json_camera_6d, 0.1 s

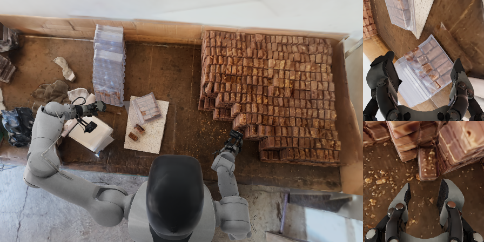R 318 112 1272, 45 -47 76, 87 44 -24, 46. L -443 -60 1199, 65 -9 76, -66 42 62, 86. Camera 1290, 0 -23 -97
{"right": {"position": [0.318, 0.112, 1.272], "rotation": [0.220, -0.765, -0.606, 0.866, 0.439, -0.240], "gripper": 0.046}, "left": {"position": [-0.443, -0.060, 1.199], "rotation": [0.374, 0.902, -0.215, -0.665, 0.423, 0.616], "gripper": 0.086}}

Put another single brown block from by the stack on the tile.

{"right": {"position": [0.323, 0.113, 1.274], "rotation": [0.290, -0.738, -0.609, 0.829, 0.512, -0.226], "gripper": 0.045}, "left": {"position": [-0.444, -0.059, 1.199], "rotation": [0.374, 0.902, -0.215, -0.666, 0.423, 0.615], "gripper": 0.086}}
